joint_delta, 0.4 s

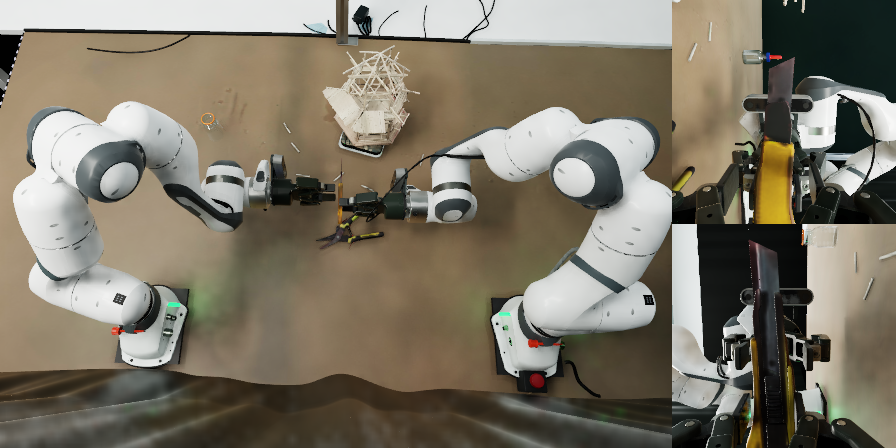R joints 3 31 37 -142 123 111 -91, 283 -8 160, 0 100 0, 0 0 -100, 41. L joints -17 26 -21 -141 -124 106 84, 318 21 160, 1 -100 0, 0 0 100, 63. Camera -149 -15 1273, 32 2 -95, 3 -100 -1

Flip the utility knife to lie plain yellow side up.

R500500500500500500500460 L489511492519485514501497
